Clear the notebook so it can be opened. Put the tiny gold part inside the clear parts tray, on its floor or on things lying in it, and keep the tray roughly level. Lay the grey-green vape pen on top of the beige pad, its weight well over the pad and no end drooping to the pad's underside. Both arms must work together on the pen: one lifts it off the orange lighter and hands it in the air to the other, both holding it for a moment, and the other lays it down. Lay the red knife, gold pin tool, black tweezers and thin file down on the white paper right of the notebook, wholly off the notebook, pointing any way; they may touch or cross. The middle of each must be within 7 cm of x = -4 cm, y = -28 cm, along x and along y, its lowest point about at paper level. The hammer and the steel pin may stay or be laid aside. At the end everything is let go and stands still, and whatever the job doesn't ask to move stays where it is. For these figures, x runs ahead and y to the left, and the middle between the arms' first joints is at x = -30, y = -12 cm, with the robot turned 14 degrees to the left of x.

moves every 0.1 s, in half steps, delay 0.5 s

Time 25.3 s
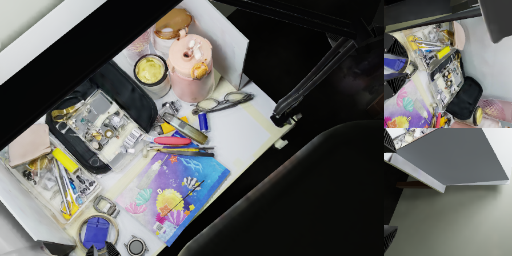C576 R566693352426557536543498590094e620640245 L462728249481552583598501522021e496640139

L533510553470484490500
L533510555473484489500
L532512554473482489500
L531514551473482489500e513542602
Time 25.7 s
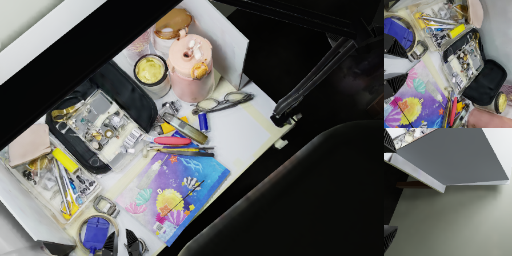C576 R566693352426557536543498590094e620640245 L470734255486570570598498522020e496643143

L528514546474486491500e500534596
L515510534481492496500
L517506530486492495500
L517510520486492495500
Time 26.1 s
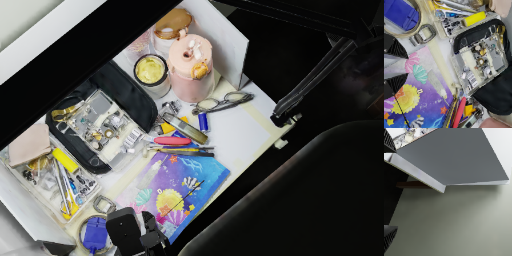C576 R566693352426557536543498590094e620640245 L476737262484584552594497533020e503651156

L510508520488494496500
L505506516491496498500
L505504514492496497500
L506504509494498498500
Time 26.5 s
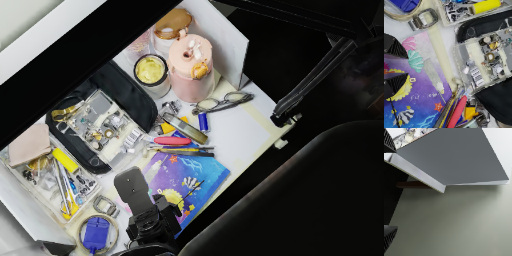C576 R566693352426557536543498590094e620640245 L482740269485592535590498543020e505657174

L503504510496498499500
L509504512494496498500
L508504513492496497500
L503502510
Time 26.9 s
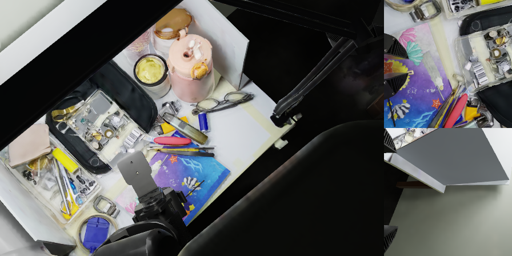C576 R566693352426557536543498590094e620640245 L485742272487596526588499547020e501659182

L498500506
hold
hold
L499506504505500504500
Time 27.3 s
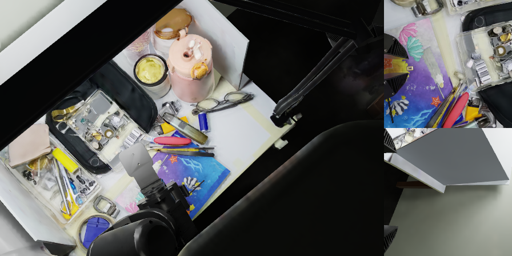C576 R566693352426557536543498590094e620640245 L486743274488597521587500550020e498659186

L498512509506500505500
L499522504508500506500
L497526508512498507500e461502475
L500526500508500506500e454502481
L495522496
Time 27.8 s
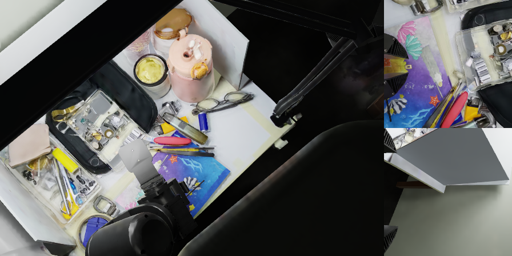C576 R566693352426557536543498590094e620640245 L486743276487597523587500550020e496660187

L500512503
L497508500
L497504500e478500499
L498504499e480500497
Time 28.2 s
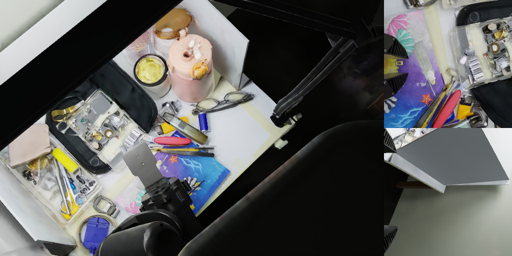C576 R566693352426557536543498590094e620640245 L485748276483594529586500551020e493660184

L495504496500500500480
L496504495500500500480
L495504494499500502487
L494504491499500502494e472498497
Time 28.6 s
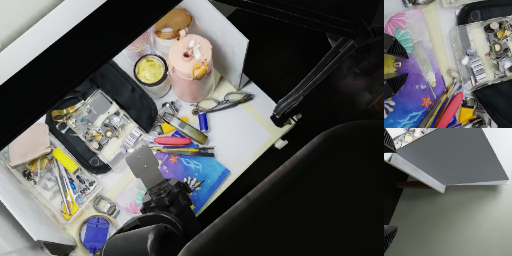C576 R566693352426557536543498590094e620640245 L486749277483594529586500551020e490660184

L495498494499500502494e467498497
L493492500499502502494
L494478505
L495464514
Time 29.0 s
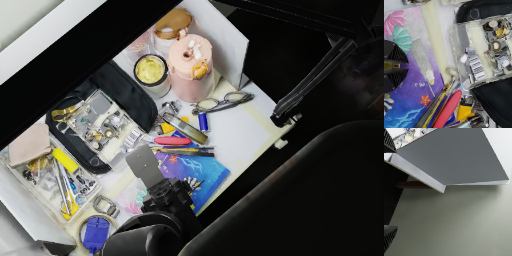C576 R566693352426557536543498590094e620640245 L486749278483594530586499551007e487660184

L495466516
L496474515e471498505
L502484511e472498504
L498490509
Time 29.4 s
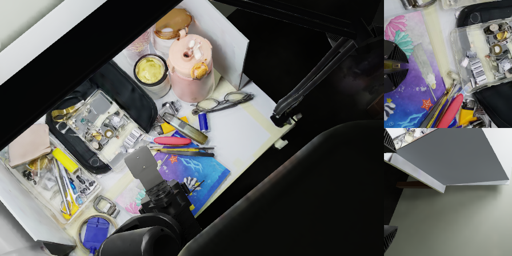C576 R566693352426557536543498590094e620640245 L484748276482594528587501550007e484660183

L505494506
L505494506
L506494505
L506496505
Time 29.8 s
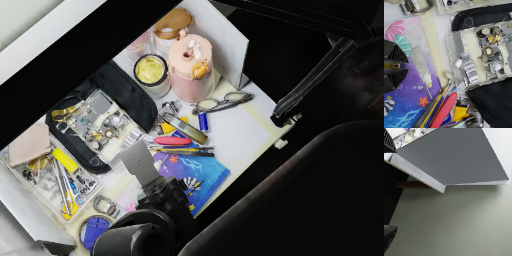C576 R566693352426557536543498590094e620640245 L483743278482594529586501550007e482660184

L502496504
hold
hold
hold
hold
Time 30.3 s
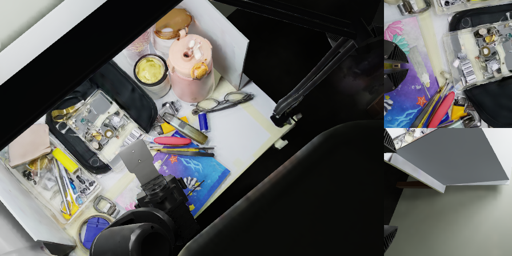C576 R566693352426557536543498590094e620640245 L484743279482594529586500550007e481660184

L491498508503496502494
L484496515505494504494
L469492531511490508494
L455486546516486512494
L473490532510490507494e482498514
L472494534510490507494e481498516
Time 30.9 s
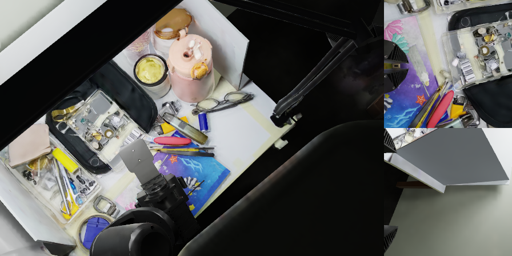C576 R566693352426557536543498590094e620640245 L483742280482593530586500552007e480660184

L453494542515488514494
L462494537514488511494
L468504539514488508494
L459512544516486512494e500500533
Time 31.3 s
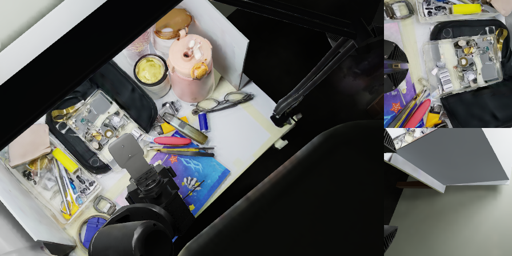C576 R566693352426557536543498590094e620640245 L476740286474590536581501558007e480660186

L473510529511490508494e491498526
L482516521506494505494
L479524522506494505494
L486518515505496504494
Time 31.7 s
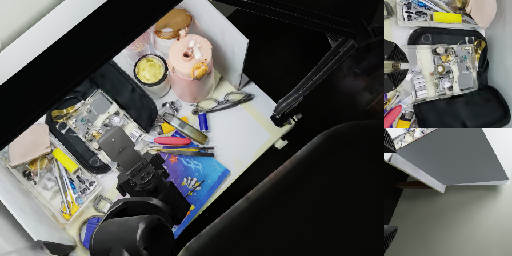C576 R566693352426557536543498590094e620640245 L467739294462583542575501566007e478659189

L497516508
L498518509e484496521
L500514507e480496520
L493508502
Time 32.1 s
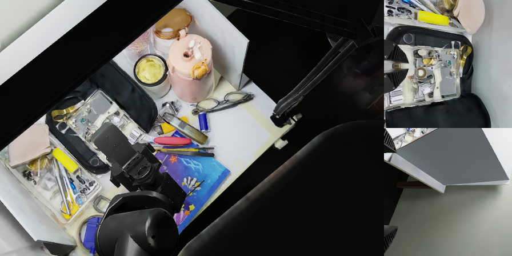C576 R566693352426557536543498590094e620640245 L460742300455577545571500571007e478659194

L498504499499500502514
L500502500500500500509
L502488501500500500506
L502476501e475496496
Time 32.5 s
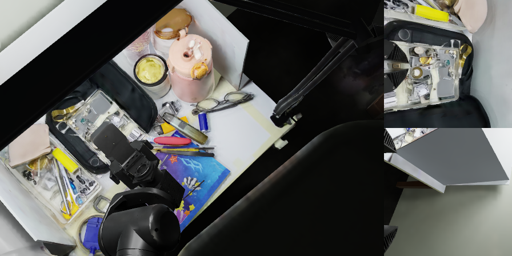C576 R566693352426557536543498590094e620640245 L460745302454576546570499571007e478659197

L502472501e472496494
L499470504
L503482502
L503494500
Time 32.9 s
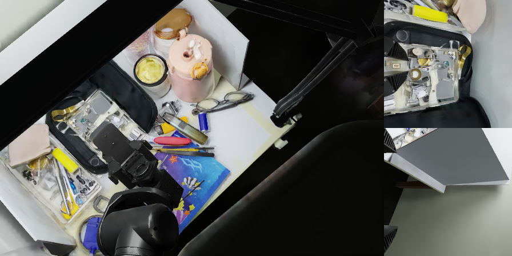C576 R566693352426557536543498590094e620640245 L459745301454576545570500571015e476659198

hold
hold
L502504497
L502504497
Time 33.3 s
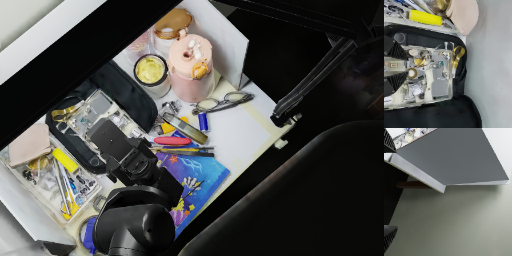C576 R566693352426557536543498590094e620640245 L459740302454576545570500571015e472658197

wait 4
R507506488498498499460 L501498498
R515512476500498497460 L502496494
R529522459496496495460e538460483 L503492490
R537530448495494494460e550446483 L505490486
R535532447494494491460 L506490489
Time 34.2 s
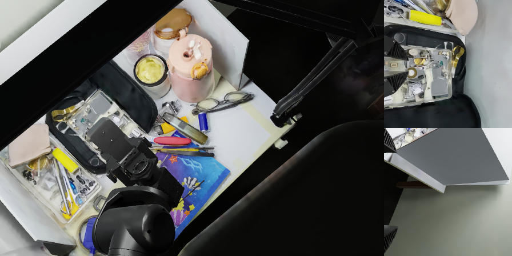C576 R566693352426557536543498590094e620640245 L459740301454576545570500571015e472658196

R534532445495496494467 L506490485500502500500e481496486
R534528445496494492481e532456484 L506488482e477494480
R540534440494494491493e538448489 L502484484502504501500
R538532436494492491500 L506484482504506501500
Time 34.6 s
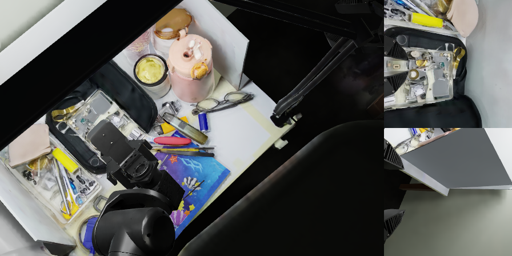C576 R571696345426559533539498592048e624635242 L460739299454576545570500571015e471658194

R538534436493494492500 L509488474503508502500
R537532441495494494500e522460494 L511490476502508501500
R523534437494492491500e527456501 L511488476504510501527
R510538430494488488500 L509490472504512501527
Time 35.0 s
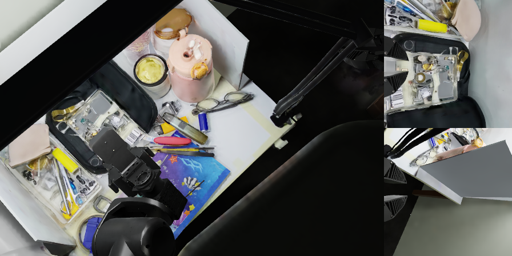C576 R577701336428563530536498593017e629628239 L461737296454577545571500571015e469658191

R501528443496490492500 L508494473502510501520
R482524451496490492500 L507494480504510501507
R466526449497486490500e519476512 L510494480504512501500
R455524446499486492500e521474518 L507496475503510502500
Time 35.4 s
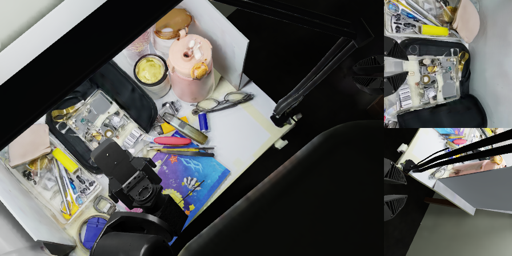C576 R584708323431568523531499595016e634620237 L463735291457575550575500566021e466656184

R458526443496484489500 L507494478504510501500
R453524442496484489500 L508496476504512501500
R449522449497484490500 L508494476505512504500
R447522450499484492500 L508494476504512501500
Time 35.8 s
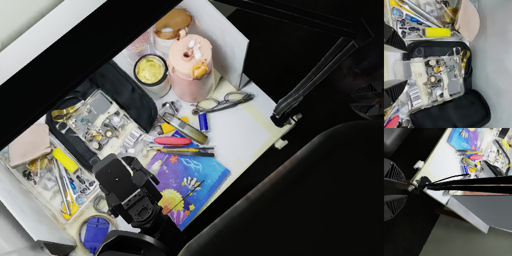C576 R581714312434573517523499597016e636616236 L464734285460574554580499560041e462654177

R443522457499482492500 L509496474504512501500
R443520457498482493500e502516524 L505494476503512502500
R437518465499480494500e498522529 L511496476504512501500
R434520468500478493500 L508494476504512501500
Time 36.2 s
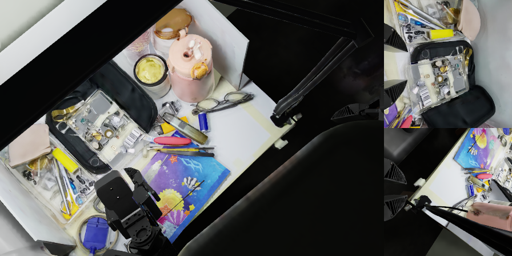C576 R574719302439579509513499599016e638614239 L465733281463572559584499554041e459652172

R429518471501480496500 L509496474503512502500
R429516471501480496500 L507494478503512502500
R429518471501478496500 L508496476504512501500
R428516473501476496500 L508494476504512501500
